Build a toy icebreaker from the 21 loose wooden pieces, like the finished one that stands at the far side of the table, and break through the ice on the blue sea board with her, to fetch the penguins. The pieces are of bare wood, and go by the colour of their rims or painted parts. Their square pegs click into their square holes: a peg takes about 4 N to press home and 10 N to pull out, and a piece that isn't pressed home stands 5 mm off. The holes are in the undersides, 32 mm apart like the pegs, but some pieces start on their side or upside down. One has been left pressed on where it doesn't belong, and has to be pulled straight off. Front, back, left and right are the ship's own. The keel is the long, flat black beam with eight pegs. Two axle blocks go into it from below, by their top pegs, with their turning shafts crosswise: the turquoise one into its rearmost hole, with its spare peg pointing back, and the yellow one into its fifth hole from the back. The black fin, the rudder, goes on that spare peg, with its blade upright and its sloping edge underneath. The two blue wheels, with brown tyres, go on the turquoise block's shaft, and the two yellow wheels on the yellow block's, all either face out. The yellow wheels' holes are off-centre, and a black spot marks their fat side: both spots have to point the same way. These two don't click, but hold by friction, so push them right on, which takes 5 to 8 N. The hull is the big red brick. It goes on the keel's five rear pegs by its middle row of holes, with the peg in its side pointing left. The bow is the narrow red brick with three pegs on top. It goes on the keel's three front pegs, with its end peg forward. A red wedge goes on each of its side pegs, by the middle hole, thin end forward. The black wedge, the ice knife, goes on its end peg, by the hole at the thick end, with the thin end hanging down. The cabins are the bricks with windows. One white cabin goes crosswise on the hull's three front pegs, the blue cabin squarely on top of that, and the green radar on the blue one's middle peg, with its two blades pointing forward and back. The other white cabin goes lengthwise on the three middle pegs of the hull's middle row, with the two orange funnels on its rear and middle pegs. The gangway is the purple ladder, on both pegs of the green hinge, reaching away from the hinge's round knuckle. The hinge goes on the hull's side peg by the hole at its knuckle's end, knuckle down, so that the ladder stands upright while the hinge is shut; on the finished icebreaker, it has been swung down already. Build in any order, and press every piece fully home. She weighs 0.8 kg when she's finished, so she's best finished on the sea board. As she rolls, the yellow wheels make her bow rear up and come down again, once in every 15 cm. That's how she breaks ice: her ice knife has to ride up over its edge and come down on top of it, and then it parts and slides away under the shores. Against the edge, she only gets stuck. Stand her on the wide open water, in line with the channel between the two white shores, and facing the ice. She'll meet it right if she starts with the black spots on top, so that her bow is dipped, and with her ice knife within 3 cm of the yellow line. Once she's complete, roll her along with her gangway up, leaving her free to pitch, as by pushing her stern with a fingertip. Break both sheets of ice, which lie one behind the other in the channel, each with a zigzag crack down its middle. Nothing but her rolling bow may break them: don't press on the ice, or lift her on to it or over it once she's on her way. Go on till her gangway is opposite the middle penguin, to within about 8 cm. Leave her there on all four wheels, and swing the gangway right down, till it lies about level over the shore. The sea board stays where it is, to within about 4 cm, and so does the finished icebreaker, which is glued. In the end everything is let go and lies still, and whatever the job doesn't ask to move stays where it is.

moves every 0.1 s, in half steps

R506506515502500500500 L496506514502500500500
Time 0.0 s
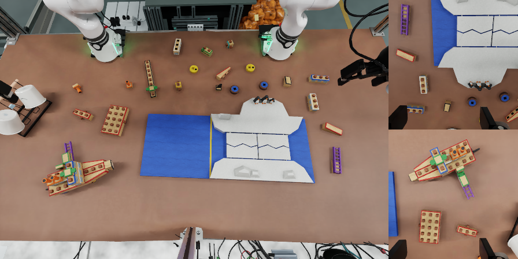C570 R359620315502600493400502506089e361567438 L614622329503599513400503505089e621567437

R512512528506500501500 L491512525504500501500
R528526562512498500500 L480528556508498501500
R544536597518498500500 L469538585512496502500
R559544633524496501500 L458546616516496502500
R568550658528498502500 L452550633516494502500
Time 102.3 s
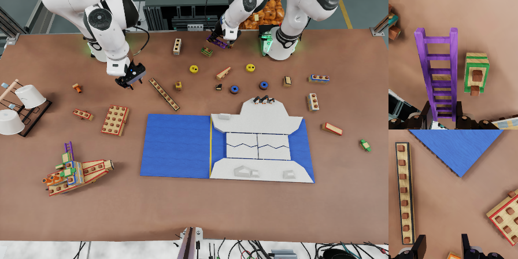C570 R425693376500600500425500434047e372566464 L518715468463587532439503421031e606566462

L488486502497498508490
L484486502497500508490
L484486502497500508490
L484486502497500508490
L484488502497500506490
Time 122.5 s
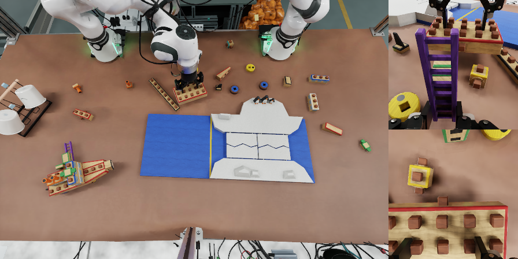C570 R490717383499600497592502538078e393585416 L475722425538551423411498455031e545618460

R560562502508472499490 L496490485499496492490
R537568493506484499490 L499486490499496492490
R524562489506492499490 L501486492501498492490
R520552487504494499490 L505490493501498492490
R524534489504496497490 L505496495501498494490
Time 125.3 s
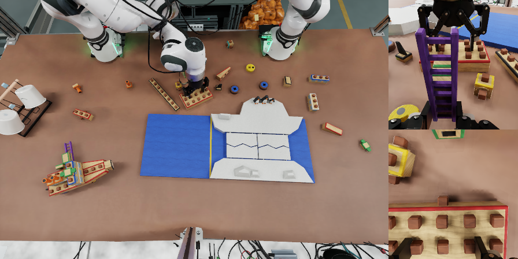C570 R497727382500600499588500547078e399595408 L480721420543548424412503452031e546618457

R496530503 L584490457
R496530503 L571490465501504506490
R496530503 L560492476501504506490e535428495
R496530503 L540494489501504506490e528448504
R496530503 L525496495499502506490
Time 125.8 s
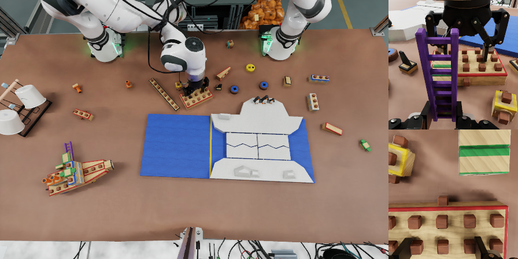C570 R497727382500600499588500547078e399595408 L489720414542549424412503453031e550609453

R496530503 L516496498499502506490
R495530505 L512498500499500506490
R495530505 L510500499499500506490
R495530505 L508500499499500508490
R495530505 L508498499
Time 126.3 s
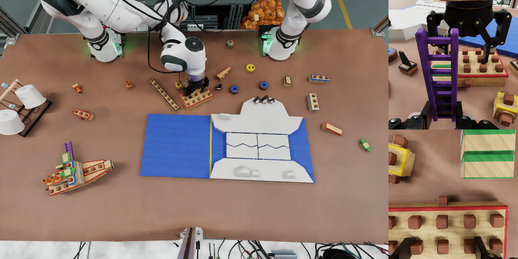C570 R497727382500600499588500547078e399595408 L490720414541549423411502454031e550607454

R495530505 L508496503
R495530505 L507496505
R495530505 L503498504
R495530505
R495530505 L500504500
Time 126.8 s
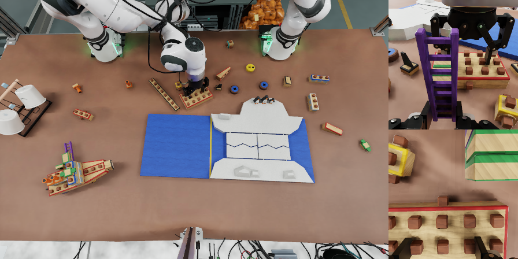C570 R497727382500600499588500547078e399595408 L491719414540550423411500454031e552605455

R495530505 L500506500
R495530505 L498506500
R495530505 L498504500
R495530505 L498504500
R495530505 L498504500
R495530505 L498504500
R495530505 L498504500
R495530505 L486512496
R495530505 L475520493
R495530505 L457532486
R495530505 L440542482498498498490
R495530505 L436546477
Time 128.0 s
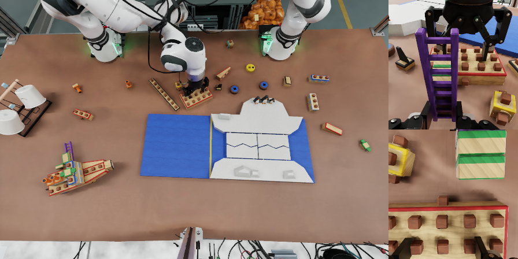C570 R497727382500600499588500547078e399595408 L489721414540551424412499453031e550607455

R495530505 L437544475
R495530505 L460532466497500496490
R495530505 L481518459495502495490
R495530505 L493508459495502495490e492518503
R495530505 L497502461497504496490e497508504
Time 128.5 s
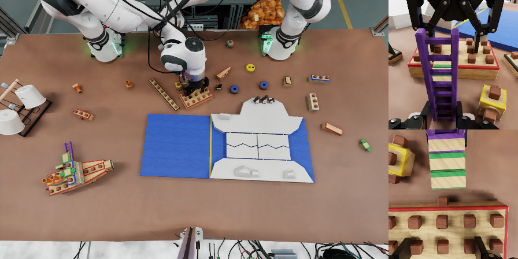C570 R497727382500600499588500547078e399595408 L484728409542550425413499451031e546616454

R495530505 L495502473499504496490
R495530505 L496502487499504496490
R495530505 L498502498501504494490
R495530505 L498502502501504494490
R495530505 L498504500501504494490
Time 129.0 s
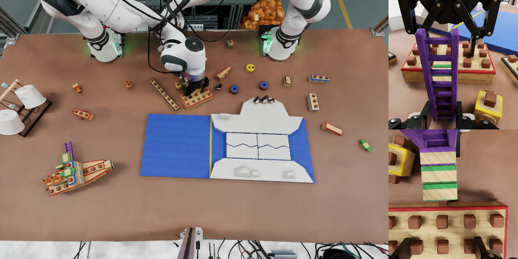C570 R497727382500600499588500547078e399595408 L484728405542550424413498451031e546616454

R495530505
R495530505
R495530505
R495530505
R495530505
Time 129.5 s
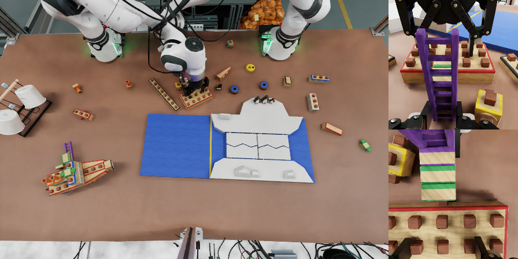C570 R497727382500600499588500547078e399595408 L484728405541549423412500453031e546616454

R495530505
R495530505
R495530505
R495530505 L499502496
R495530505 L501502494
R495530505 L501502490
R495530505 L504502488500500502490
R495530505 L506502485
R495530505 L509502481
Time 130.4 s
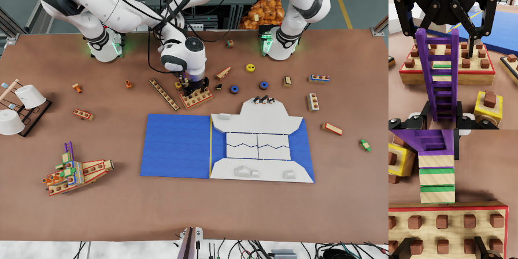C570 R497727382500600499588500547078e399595408 L484728404542549423412500453031e546616454

R495530505 L509502481
R495530505 L511502477
R495530505 L514502474
R495530505 L514502474
R495530505 L514502474e506484497
R495530505 L514502474e506484497
R495530505 L514502474
R495530505 L513502476
R495530505 L513502478
R495530505 L510502483
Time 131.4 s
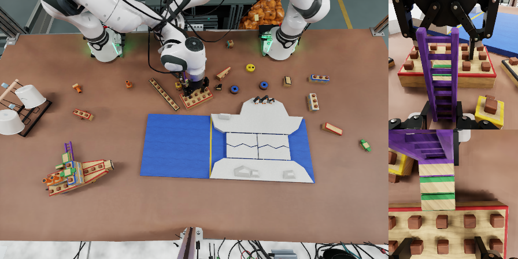C570 R497727382500600499588500547078e399595408 L485728403542548423413500451031e546616455

R495530505 L508502487
R495530505 L508502487
R495530505 L508502487
R495530505 L508502487
R495530505 L508502487
R495530505 L508502487
R495530505 L508502487
R495530505 L508502487
R495530505 L508502487
R495530505 L508502487
R495530505 L511502479
R495530505 L514502472
R495530505 L517502466
R495530505 L519502460
R495530505 L517502462
R495530505 L514502468
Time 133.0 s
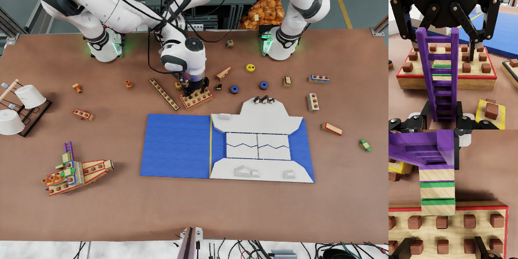C570 R497727382501600498588500548078e399595408 L486728401542549423413500452031e546615454

R493530509506504501490 L514502470
R493530509506504501490 L514502470
R493530509506504501490 L509502479
R493530509506504501490 L506502485
R493530509506504501490 L503502490
R493530509506504501490 L501502496
R493530509506504501490 L498502500
R493530509506504501490 L495502505
R493530509506504501490 L493502509
R493530509506504501490 L493502509
R493530509506504501490 L493502509e500500514
R493530509506504501490 L493502509e500500514
R493530509506504501490 L493502509
R493530509506504501490 L493502509
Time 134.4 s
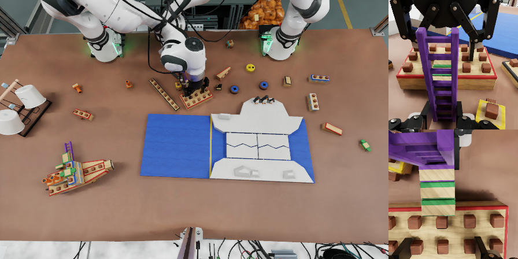C570 R497727382501600498588500548078e399595408 L486728401542548423412500452031e547615455

R493530509506504501490 L493502509
R493530509506504501490 L493502509
R493530509506504501490 L493502509
R493530509506504501490 L493502509
R493530509506504501490 L493502509
R493530509506504501490 L493502509
R493530509506504501490 L493502509
R493530509506504501490 L493502509
R493530509506504501490 L493502509
R493530509506504501490 L493502509
R493530509506504501490 L493502509
R493530509506504501490 L495502505
R493530509506504501490 L498502502500500500490
R493530509506504501490 L498502502500500500514
R493530509506504501490 L498502502500500500510
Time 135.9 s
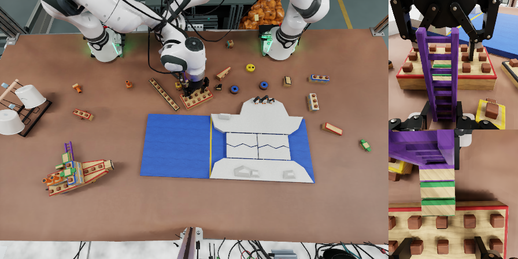C570 R497727382501600498588500548078e399595408 L486728401542548423412500452031e546615456

R493530509506504501490 L498502502500500500509
R493530509506504501490
R493530509506504501490 L511494491
R493530509506504501490 L512494487496494497500
R493530509506504501490 L512494487496494497500
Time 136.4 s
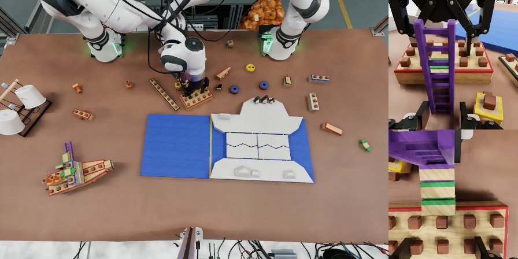C570 R497727382501600498588500548078e399595408 L484729402540549423411499453041e546616457

R493530509506504501490 L509494491
R493530509506504501490 L506496497
R493530509506504501490
R493530509506504501490
R493530509506504501490
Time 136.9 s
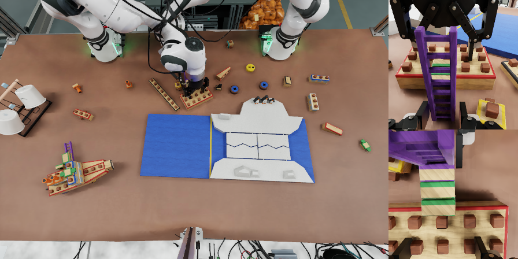C570 R497727382501600498588500548078e399595408 L485728401542548423412500452041e546616456

R493530509506504501490
R493530509506504501490
R495516505502502500490 L494494513
R497502504500500500490 L486486526
R499476504 L478472543
R500448502 L470462557
R503434492 L491454549502502500500
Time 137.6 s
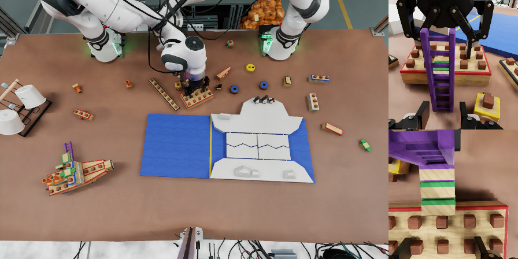C570 R498726383501600499587500548078e399595408 L483725407543549424413499451041e547615457

R501420478498502500490 L515450538
R501436462498504502490 L564438517504504501500
R502456454498506502490 L609424500506504501500
R501488464 L653406490508502503500
R499512476 L677398487511502508500e640304490
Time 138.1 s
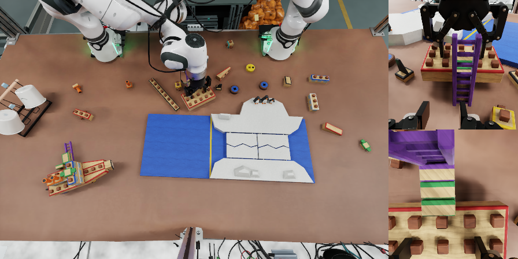C570 R499721378502600497588499547078e398594408 L492716409544548424413501450041e553604458

R500526484 L696394486513504512500e667302490
R502532486 L704396487513504512500
R508524485 L709404473520504517500
R510514483 L707416461526504520500
R511500481 L698436436539504527500
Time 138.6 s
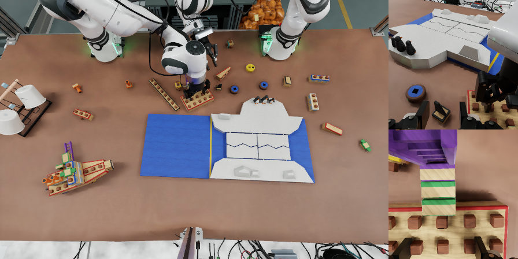C570 R498727379501600499589500547078e399597406 L518700405542555428413501450041e576579456

R509500481 L689450416548504531500
R509500481 L663468411552504531500
R509500481 L638480417552506533500
R508500483 L605494435546506530500
R506500485 L579502450541506528500
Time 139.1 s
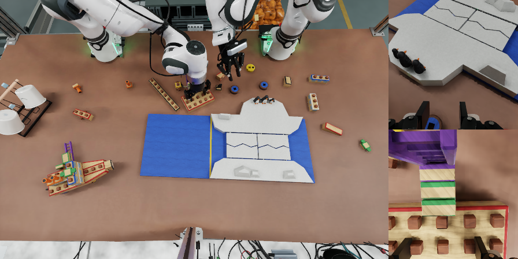C570 R499727378501600498588500547078e400597406 L546692382531580449414501449041e612565451

R504500488 L566508462535506523500
R501500492 L561512466531506522500
R499500494 L583512469533506523500
R499500496 L605512468537506525500
R499500496 L617508481537506527500
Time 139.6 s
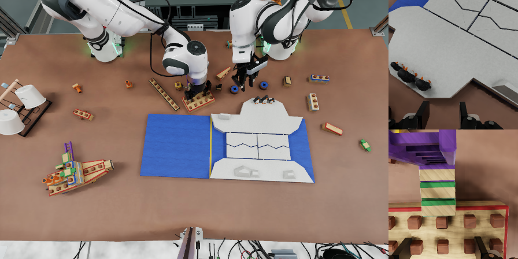C570 R500727377502600497589500546078e401597406 L560693369524591467414504449041e623565450

R496500497 L616504493533506529500
L600502521529506528500e617510544
L585502542525506527500e612514551
L577502557529506528500
L577504561530506530500
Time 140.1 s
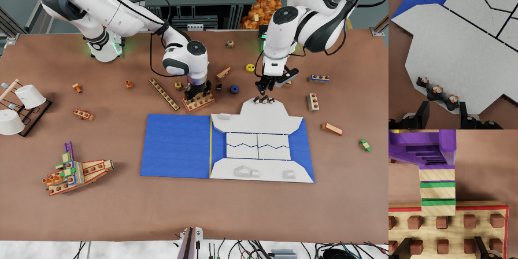C570 R500727376502600497589500546078e401597406 L579693365515597482414504449041e636566453

L545504554531506528500
L514504550529504526500
L455502538521506521500
L409504528514506514500
L385502517509506507500
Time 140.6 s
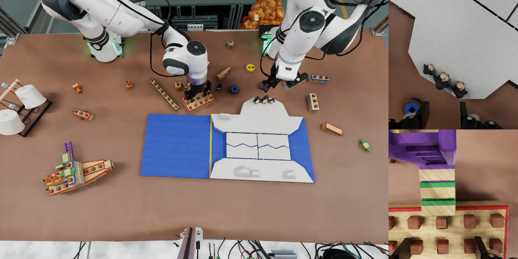C570 R500727376502600497589500546078e401597406 L580692370500600498413499450041e643567454

L382508507506506503500
L409514500
L434518497
L464518499
L482516502
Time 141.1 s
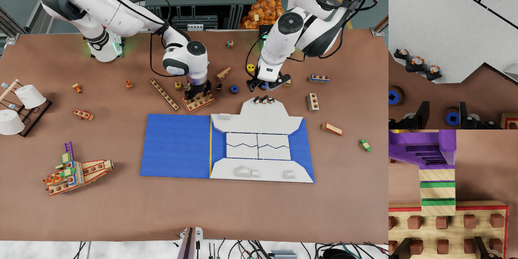C570 R500727376502600497589500546078e401597406 L566692369501600500412501453041e634566448

L491512505
L493510509
L493510509
L493510509
L495510509
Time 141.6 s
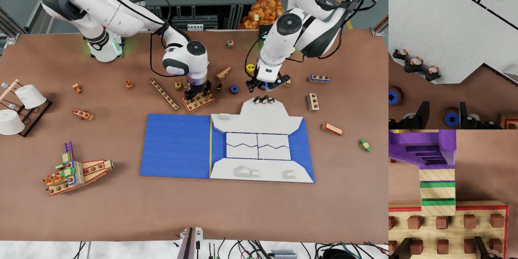C570 R500727376502600497589500546078e401597406 L566692369501600500412501452041e632566447

L495510509
L497510508
L499508508
L501504504
hold
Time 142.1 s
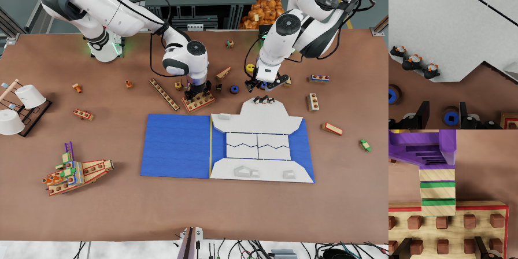C570 R500727376502600497589500546078e401597406 L565694370500600500412500452041e632566447

hold
hold
hold
R498500502500500500514
R498500502500500500511
R498500502500500500511
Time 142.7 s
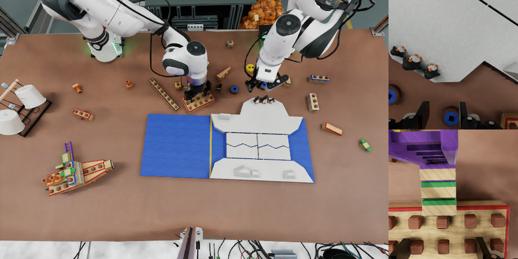C570 R500728376502600497589500546081e401597406 L565694370500600500412500452041e632566447

R500498502500500500507
R505496509
R505496511
R505496511
R505496511
R505496509
R505494507
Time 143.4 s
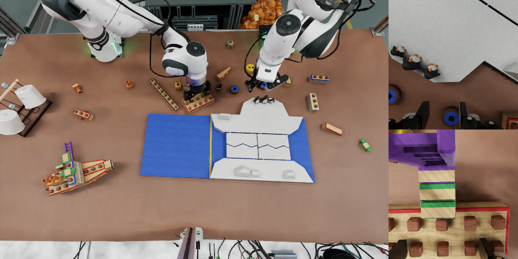C570 R499728376501600497589500546088e400597406 L565694370500600500412500452041e632566447

R506494503
R504496501
R502496500
R502480500
R502462500
R498436500
R490418499
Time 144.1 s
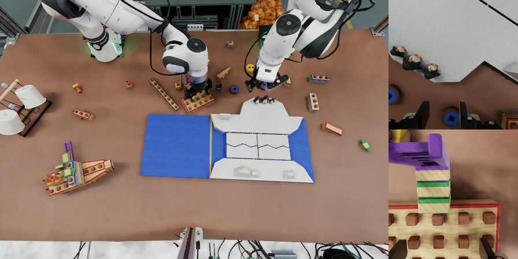C570 R501723376502600496588500547088e399595408 L565694370500600500412500452041e632566447

R460420499504518503500 L485492506498500500517
R432430499506530501500 L472486510498502500517
R383442497506554501500 L438474524494504497516
R347450496504574501500 L408464536490506497500
R323452497502588500500 L372460552485510494500
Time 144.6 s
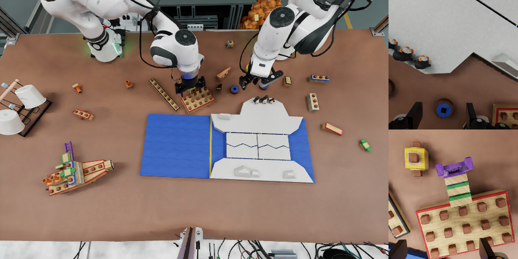C570 R487712374501600499597499522088e390584414 L556690373498600497412497453057e632565448

R311448497500594500500 L351462561479512489500
R307444499500598500500 L338472565476516487500
R309442497498600500500 L334484563472516484500
R311440495496600499500 L335500555468518480500
R313440493494600499500 L332514548467518477500
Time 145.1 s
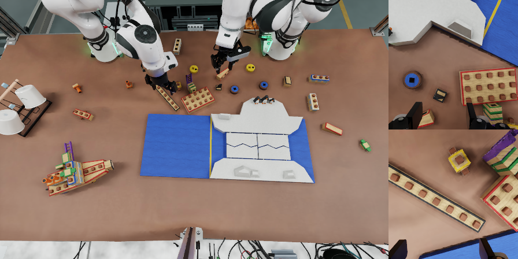C570 R454704373499600502593502463088e378570435 L526681387498598481407491463057e622565450

R322440490494598499500 L328524546467518475500
R326440489494596499500 L323530545465518475500
R348446490494586499500 L325546545467516475500
R370450493496574497500 L325562543467516475500
R409460498496556497500 L342588537471512478500
